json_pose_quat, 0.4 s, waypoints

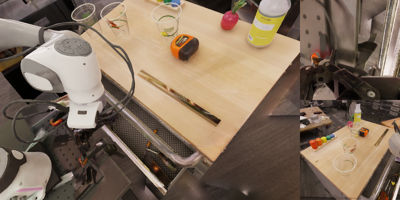R 226 -55 -85, -38 -4 -92, 92 3 -38, 86. Camera 320 -372 451, 20 46 -86, 71 -68 -20
{"arm": {"position": [0.226, -0.055, -0.085], "rotation": [0.126, -0.680, -0.707, 0.148], "gripper": 0.086}}

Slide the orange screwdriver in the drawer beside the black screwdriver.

{"arm": {"position": [0.228, -0.063, -0.082], "rotation": [0.091, -0.690, -0.707, 0.125], "gripper": 0.087}}
